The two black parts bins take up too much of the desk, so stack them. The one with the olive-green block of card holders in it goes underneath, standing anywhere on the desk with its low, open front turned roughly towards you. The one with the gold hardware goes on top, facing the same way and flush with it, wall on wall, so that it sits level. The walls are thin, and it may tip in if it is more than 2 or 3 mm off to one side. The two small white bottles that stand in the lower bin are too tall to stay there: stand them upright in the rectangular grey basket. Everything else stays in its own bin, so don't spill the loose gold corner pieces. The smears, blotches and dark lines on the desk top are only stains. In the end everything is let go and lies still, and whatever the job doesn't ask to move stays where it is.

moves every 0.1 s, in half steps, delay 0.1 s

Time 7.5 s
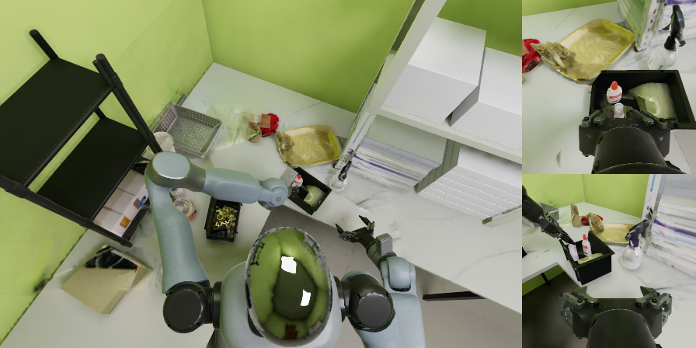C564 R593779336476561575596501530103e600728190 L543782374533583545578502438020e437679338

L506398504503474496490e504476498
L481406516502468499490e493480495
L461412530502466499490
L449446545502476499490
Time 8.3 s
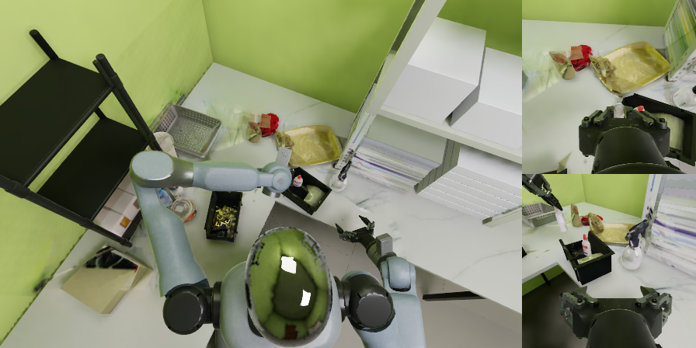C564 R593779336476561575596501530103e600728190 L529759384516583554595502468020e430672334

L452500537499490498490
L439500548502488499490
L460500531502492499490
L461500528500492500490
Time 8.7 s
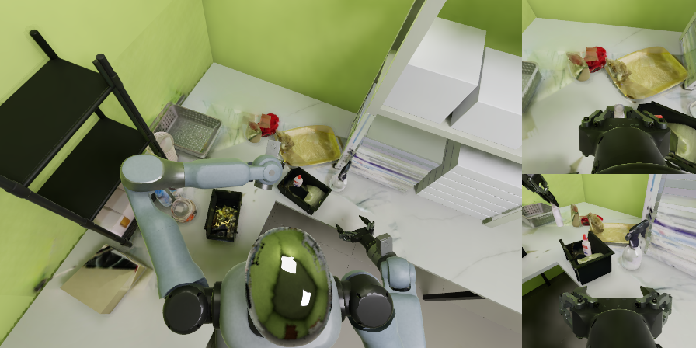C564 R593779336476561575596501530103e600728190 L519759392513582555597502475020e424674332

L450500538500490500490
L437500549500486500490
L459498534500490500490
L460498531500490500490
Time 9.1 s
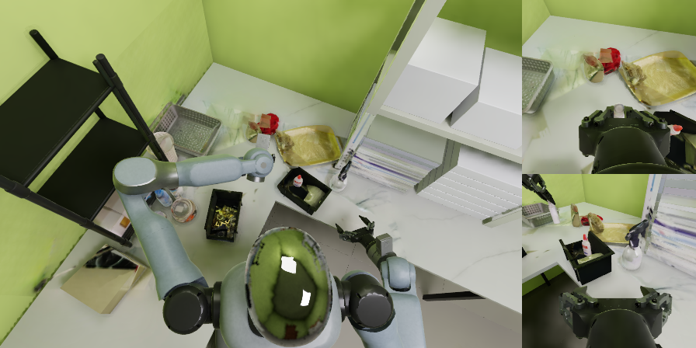C564 R593779336476561575596501530103e600728190 L509760400508582556599502483020e419675329

L450500538499490498490
L438500546501486497490
L456498533502490499490
L460500531500492500490
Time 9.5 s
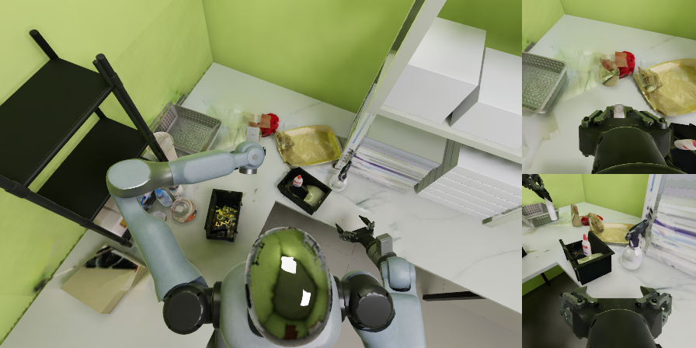C564 R593779336476561575596501530103e600728190 L500760406505582556599501490020e416675327

L451500540500490500490
L436500547500486500490
L458500532500492500490
L458498532500492500490
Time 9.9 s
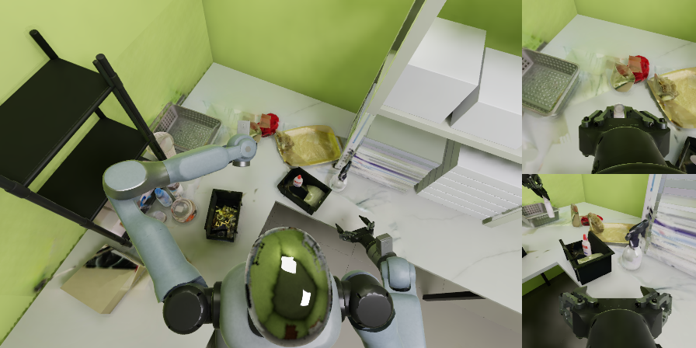C564 R593779336476561575596501530103e600728190 L490760413500583556600502497020e414676326

L450500538500488500490
L436500547502486499490
L455500531499490498490
L453500532500490500490
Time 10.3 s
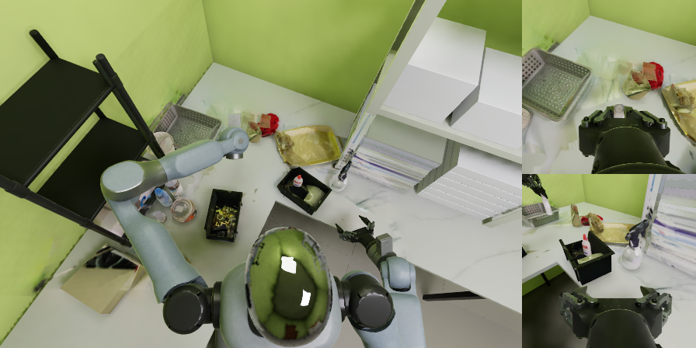C564 R593779336476561575596501530103e600728190 L479761421496583556600502505020e413676325

L448500539500490500490
L438500546500488500490
L454498534502490499490
L456498533502490499490
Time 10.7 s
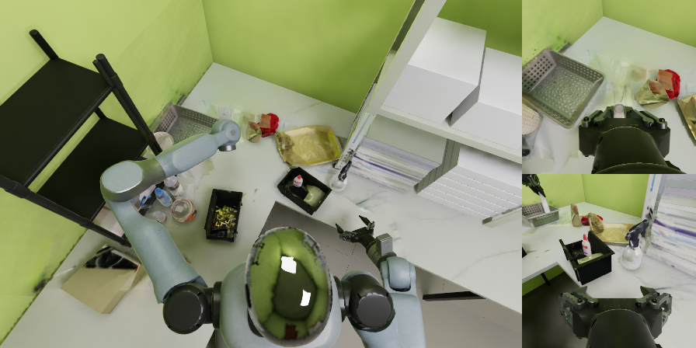C564 R593779336476561575596501530103e600728190 L469761428492582556599502512020e412677325

L450502538500488500490
L437500544500486500490
L458500532499492498490
L456498533500492500490
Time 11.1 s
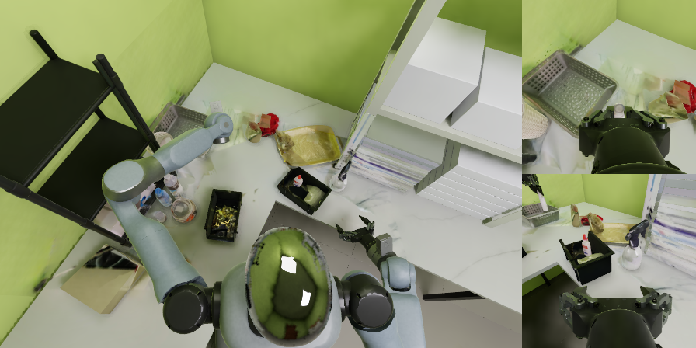C564 R593779336476561575596501530103e600728190 L461761434488583555598502518020e413678326

L448500539502488499490
L437500544502486499490
L455500531500490500490
L458502532500490500490
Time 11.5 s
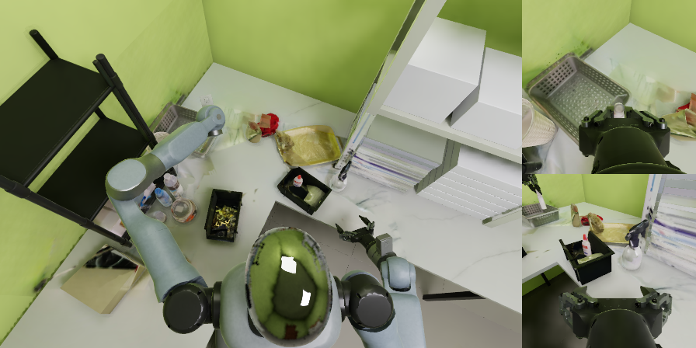C564 R593779336476561575596501530103e600728190 L450762442483582554596502527020e415679327

L452508537499490498490
L436512543500488500490
L452506530502490499490
L469526522502492499490
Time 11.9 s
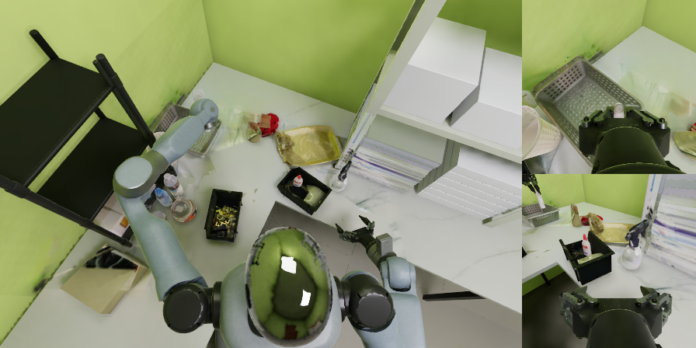C564 R593779336476561575596501530103e600728190 L441764448480583553595502532020e418682329

L471548523500494500490
L468560520500494500490
L471538514
L484530508e512506507
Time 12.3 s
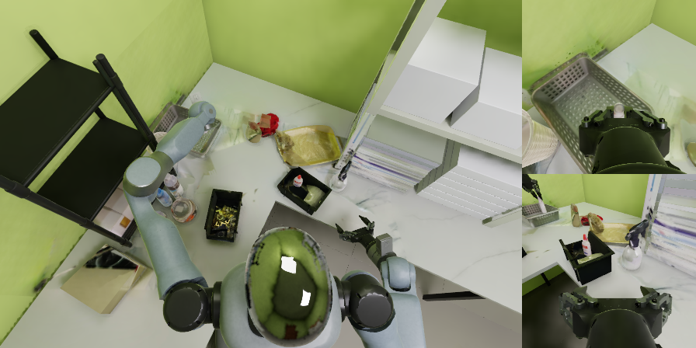C564 R593779336476561575596501530103e600728190 L436773452479583552593502536020e421686331

L498530505e515506508
L499530503
L497524504
L496520502
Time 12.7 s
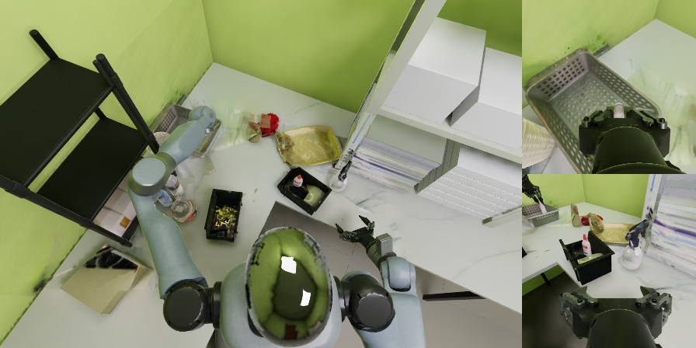C564 R593779336476561575596501530103e600728190 L435780452478582552593502536020e423689332

L499514503
L497512504
L497510504
L497510504
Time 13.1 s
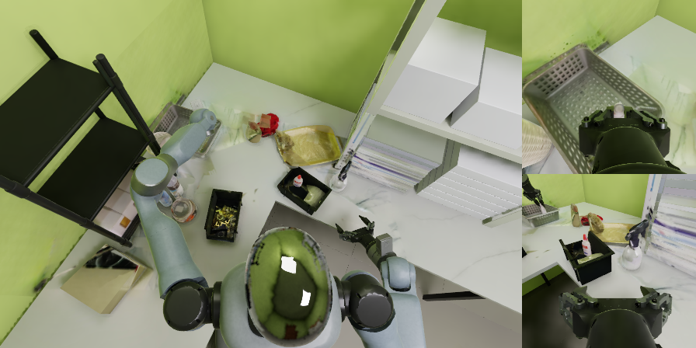C564 R593779336476561575596501530103e600728190 L435784452478583552593502536020e424691333

L499508503
L499510503e509496505
L499504503e509494505
hold
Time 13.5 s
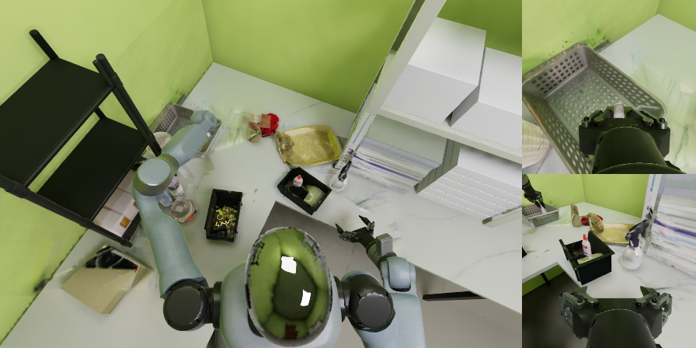C564 R593779336476561575596501530103e600728190 L435785453478582553593501536020e425691333

hold
hold
L500500500500498500522
L500500500500498500522
L500500500500500500518
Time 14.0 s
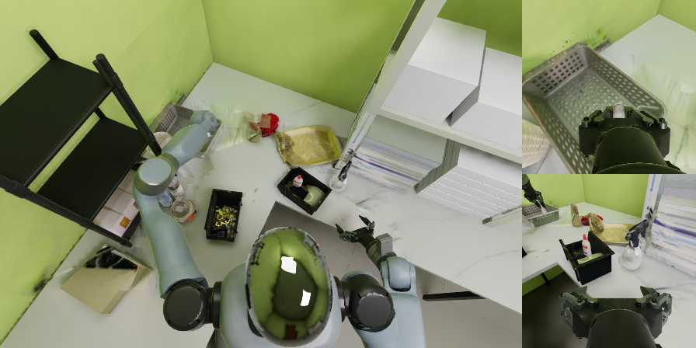C564 R593779336476561575596501530103e600728190 L435786453478582552593501537036e425691333

L498498501500500500505
hold
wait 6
L510460479
L519420457
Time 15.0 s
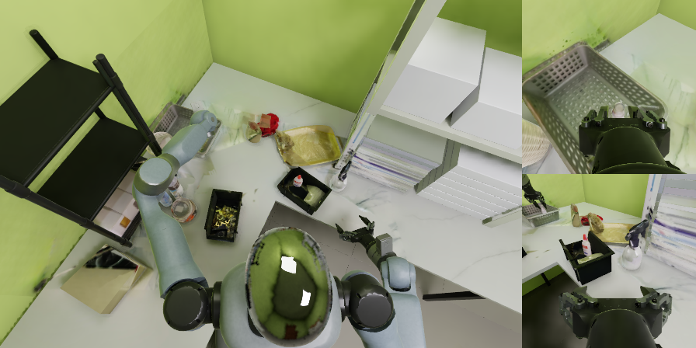C564 R593779336476561575596501530103e600728190 L435785452477583552593502537040e424690333

L548426456501510497500
L571464458499518498500
L568488453497518499500
L566492458500518500500
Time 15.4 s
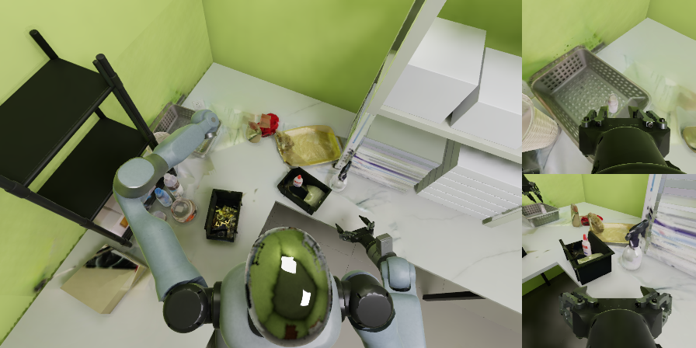C564 R593779336476561575596501530103e600728190 L443774443481583553595501531040e416681328

L565498461500518500500
L571504458497520499500
L543500474498512501500
L543500474500512500500
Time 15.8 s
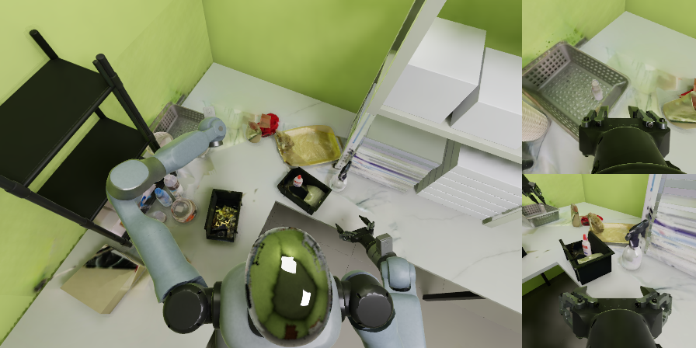C564 R593779336476561575596501530103e600728190 L456773435489583554598501519040e414679326

L555502466500516500500e494504496
L567504460497520499500
L547506473497512499500
L545504473500512500500
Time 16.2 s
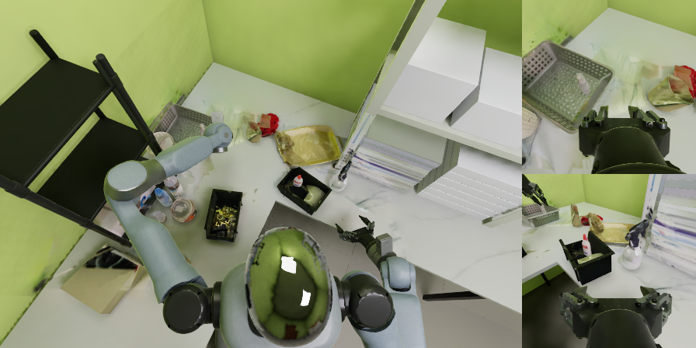C564 R593779336476561575596501530103e600728190 L464773430494584554600501510040e413679326

L557502467500516500500
L569504459497520499500
L546500475500514500500
L546500475500514500500
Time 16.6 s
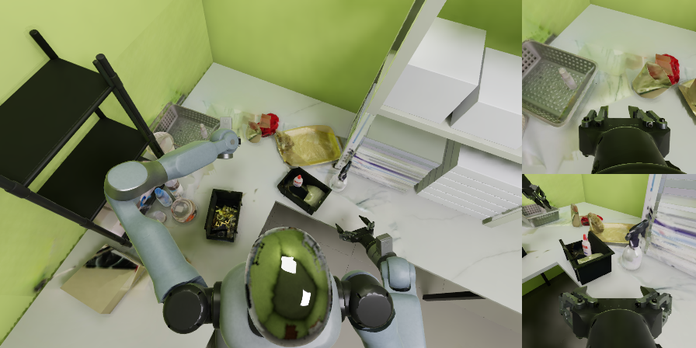C564 R593779336476561575596501530103e600728190 L475774424500584554600501499040e413678326

L557502467500516500500
L569504459498520501500
L547502473498512501500
L543500474500512500500
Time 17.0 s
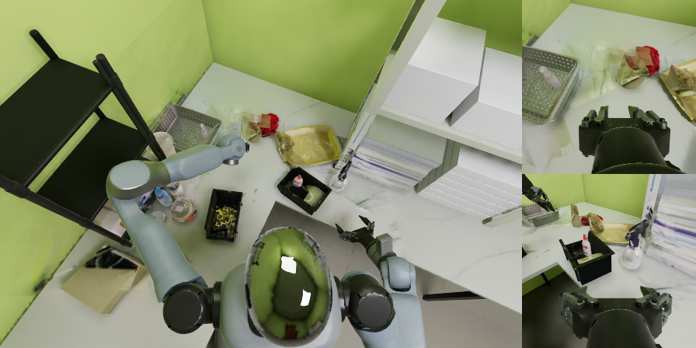C564 R593779336476561575596501530103e600728190 L486775417505584553599502488040e415678327

L553500467500516500500
L569502459499520498500
L547502473499514498500
L545500473500512500500
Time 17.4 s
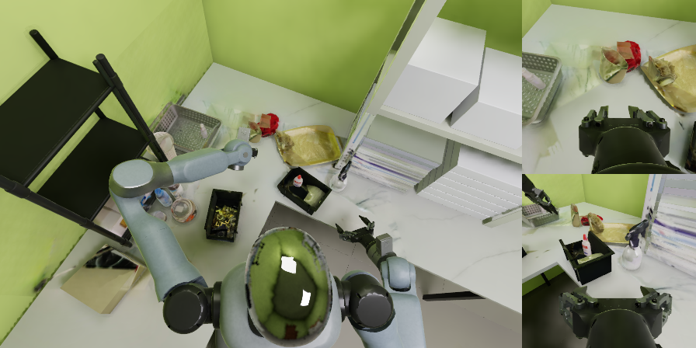C564 R593779336476561575596501530103e600728190 L496775412511585552598501478040e417678328

L556500468498516501500
L571502458498520501500
L543500474500512500500
L545500473500512500500
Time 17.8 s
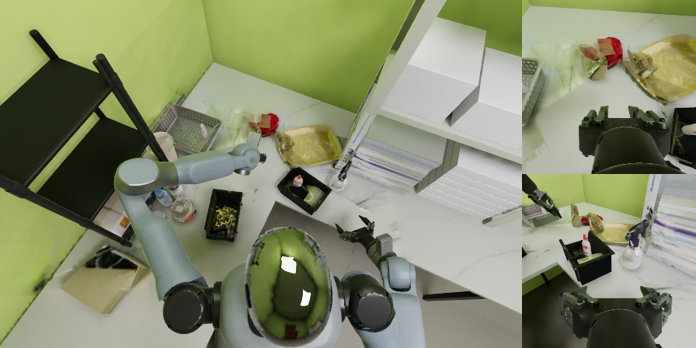C564 R593779336476561575596501530103e600728190 L505776406515585550595502469040e420677330

L556500468500516500500
L570502457499520498500
L542502472499514498500e520486508
L542504472498514501500e525484510
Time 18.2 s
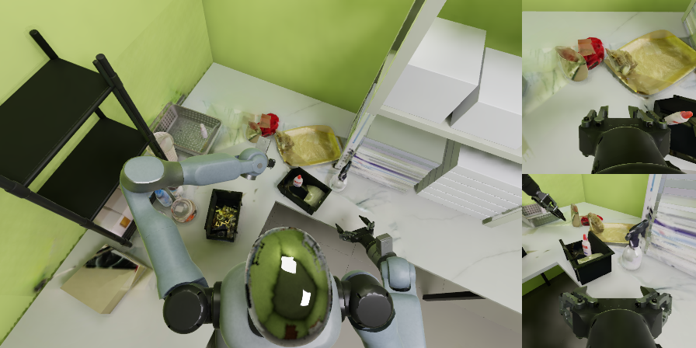C564 R593779336476561575596501530103e600728190 L516777400521585548591501458040e424677332

L553500467499516503500
L566502458498518501500
L543500474500512500500
L543502474500512500500
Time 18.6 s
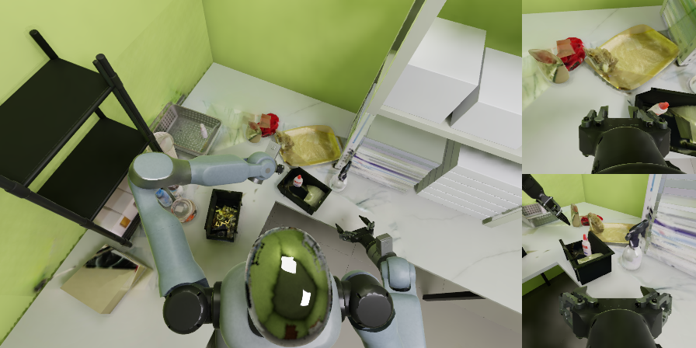C564 R593779336476561575596501530103e600728190 L525777395525586545587502450040e429675334

L554504464500516500500
L564504457497518499500
L541504471497512499500
L534502479500510500500
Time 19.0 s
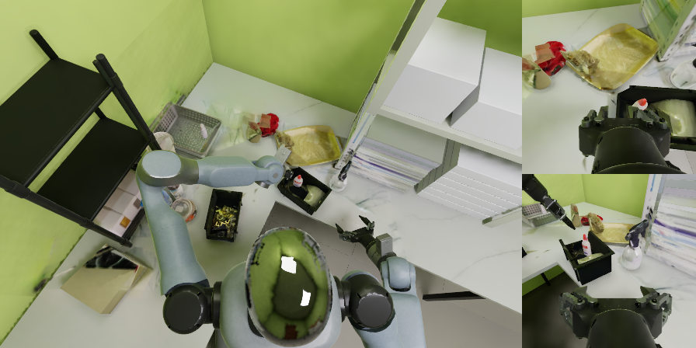C564 R593779336476561575596501530103e600728190 L535777388529586542581501442040e434675336

L532504480500510500500
L533504477500510500500
L525502483498508501500
L522502485498506501500
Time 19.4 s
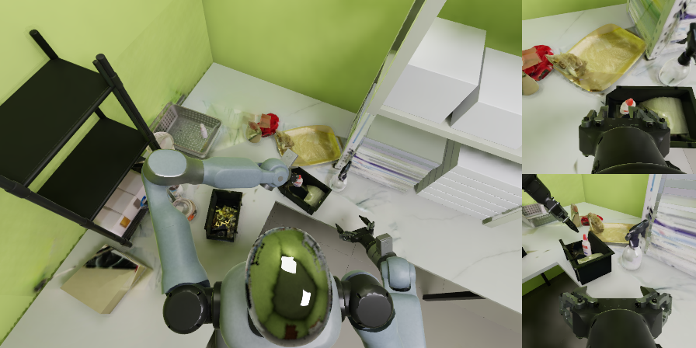C564 R593779336476561575596501530103e600728190 L541777385531586540577502437040e437675337

L518500491500504500500
L513502491
L513502494499504498500
L513502494
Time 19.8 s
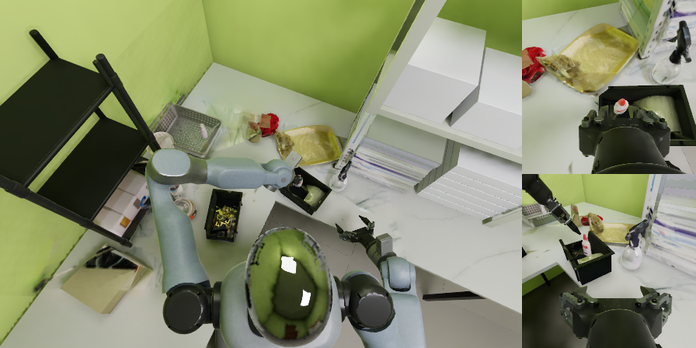C564 R593779336476561575596501530103e600728190 L545778383533586539575501434040e439675338

L510500493500502500500
L512500492
L508502494
L504502496
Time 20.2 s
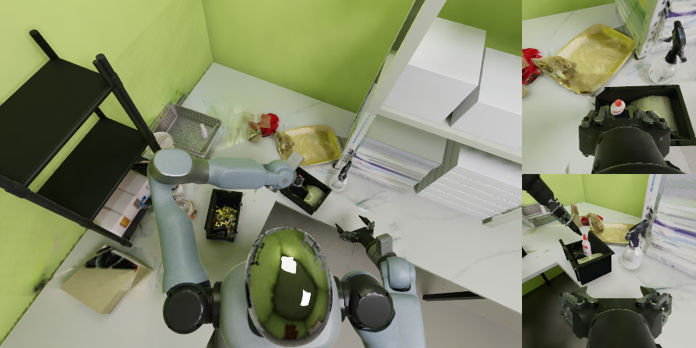C564 R593779336476561575596501530103e600728190 L546778382533586538574501433040e440676338

hold
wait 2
L507514505500502500500
L512526510
L508530512
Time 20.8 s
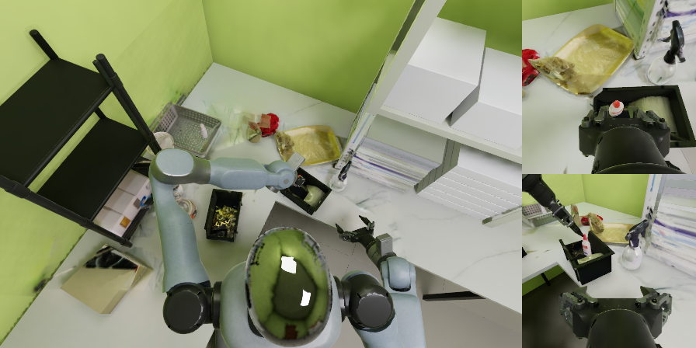C564 R593779336476561575596501530103e600728190 L548779382534586538574501432040e441677339

L505524511
L505518511
L504514509
L504512507
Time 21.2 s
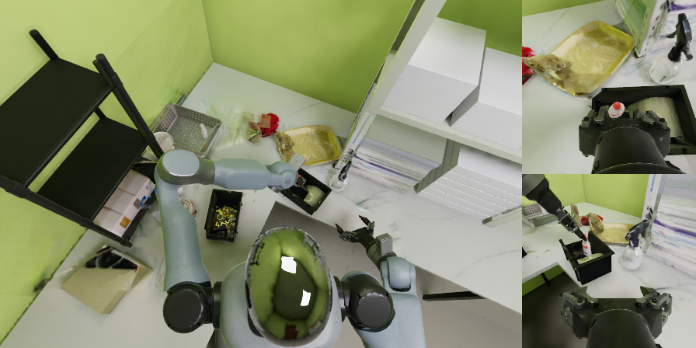C564 R593779336476561575596501530103e600728190 L549784384533586538574501432040e444680340

L503512505
L503512505
L504512507
L503510505
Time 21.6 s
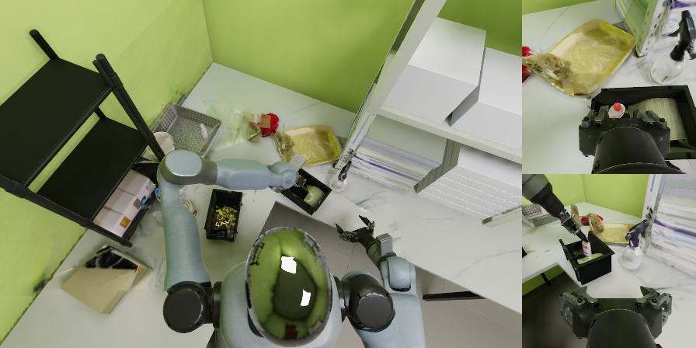C564 R593779336476561575596501530103e600728190 L550786385533586538574501432040e445681340

L499506503500500500460e496512500
L499502503500500500460e496510500
L499500503500500500472
L499500503500500500477
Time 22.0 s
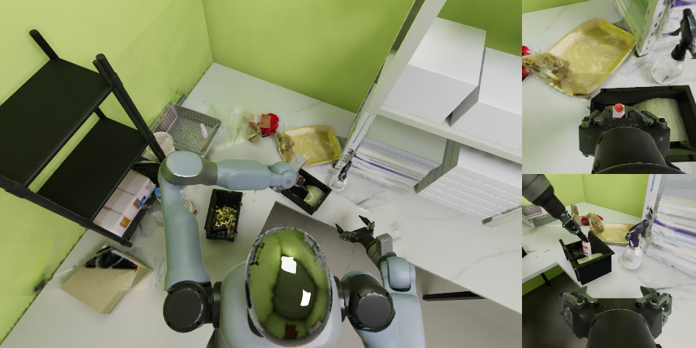C564 R593779336476561575596501530103e600728190 L550787385534586538574501432024e445682340

L499500503500500500477
L498500501500500500477
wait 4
L500466500500488500490
L498432501500474500490
L506404504502470499490
L506402499502468499490
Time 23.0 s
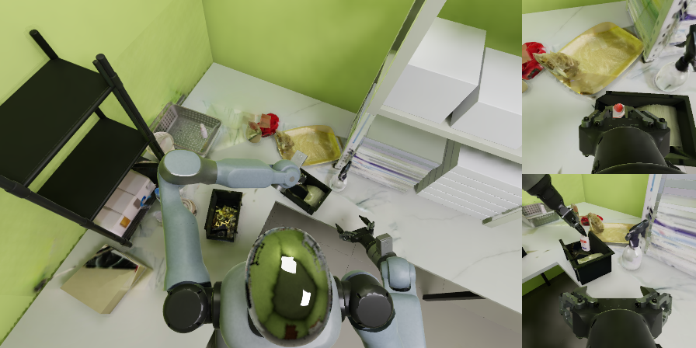C564 R593779336476561575596501530103e600728190 L549779386528587541582501443024e445680340

L490408507502466499490e501484497
L471416514502466499490e490496498
L451454522502472499490
L444482526500480500490
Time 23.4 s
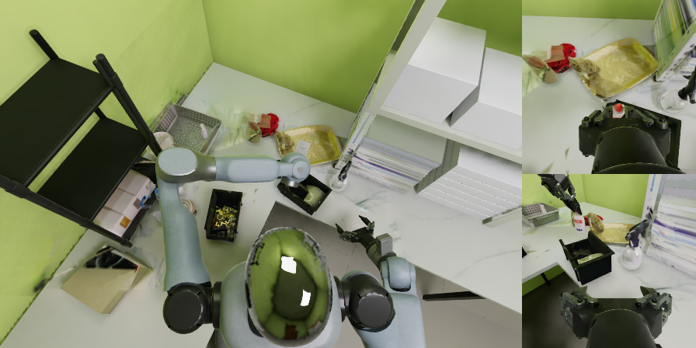C564 R593779336476561575596501530103e600728190 L543761389516586548594501467024e443677339

L434494528500482500490e458518492
L459492520503488501490e471524494
L460502513500490500490
L450502520499488498490
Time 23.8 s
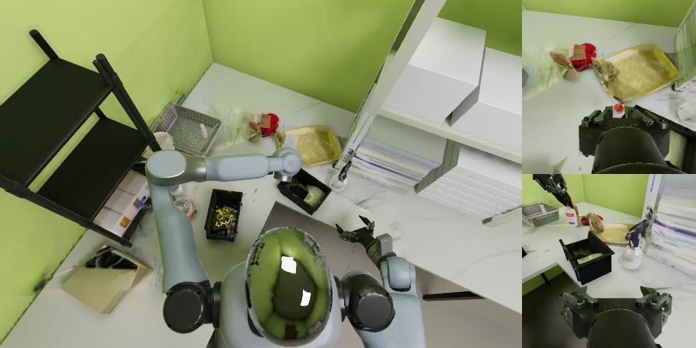C564 R593779336476561575596501530103e600728190 L533760393511586550597501476024e437679338

L433502531500484500490
L458502519500490500490
L456502519500490500490
L441502525500486500490
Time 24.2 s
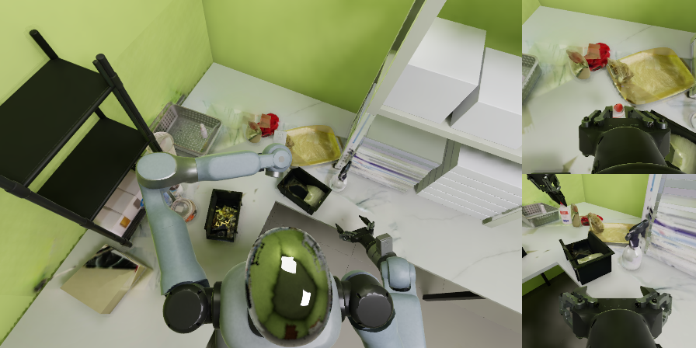C564 R593779336476561575596501530103e600728190 L522760398507586551599501485024e431679335

L430504530498484501490
L454502520498490501490
L455500522501490502490
L444502526501486502490
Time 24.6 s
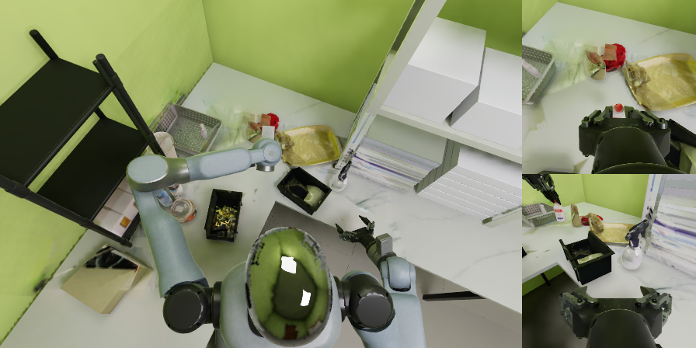C564 R593779336476561575596501530103e600728190 L512761402503586550600501493024e425680333

L429500533500482500490
L452500521500488500490
L454500520500490500490
L444502526500488500490
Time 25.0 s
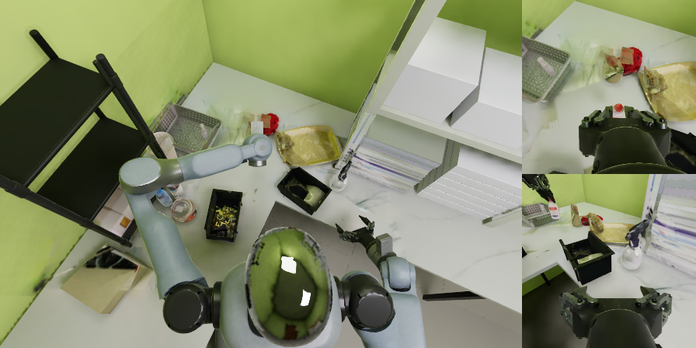C564 R593779336476561575596501530103e600728190 L501761407498586550600501502024e422680331

L427502534500484500490
L455500522500488500490
L456502519500490500490
L443502524500486500490e482512491
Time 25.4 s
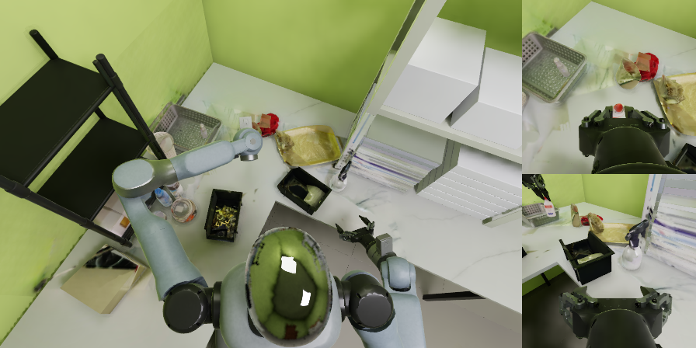C564 R593779336476561575596501530103e600728190 L490761412494586550599501510024e418680329

L428504531500482500490e481514489
L457502521500490500490
L455500522501490502490
L444500526500486500490
